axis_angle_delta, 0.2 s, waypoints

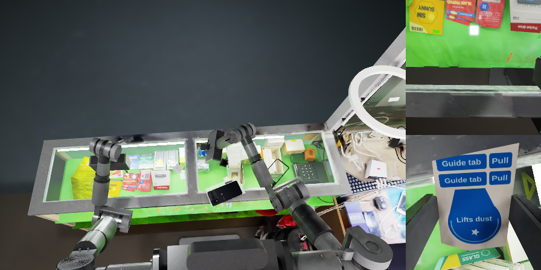R 542 12 73, 16 40 -90, 97 -21 7, 43. L 457 428 118, 0 2 -100, 1 -100 -2, 80. Camera 31 45 1314, 44 -2 -90, -6 -100 -1

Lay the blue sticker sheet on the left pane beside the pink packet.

right position: -0.6 4.2 0.2; rotation: 0.58 0.04 -0.81 12.7; gripper: 3.8
left position: 0.0 0.0 0.0
